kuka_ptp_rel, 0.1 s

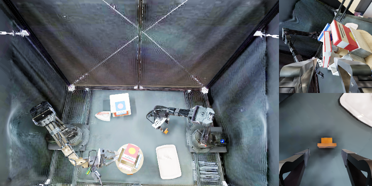R joints -25 16 22 10 80 15, 78 -201 62, -34 -37 -87, -73 69 -1, 55. L joints -51 -19 43 83 55 -40, -148 120 278, 13 -94 -31, -44 23 -87, 34. Camera -224 9 1256, 44 -1 -90, 1 -100 2

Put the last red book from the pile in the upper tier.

R: GRIP(55.9)
L: PTP_REL {A1 0.00, A2 0.22, A3 -0.22, A4 -0.10, A5 0.14, A6 0.02}
L: GRIP(36.0)
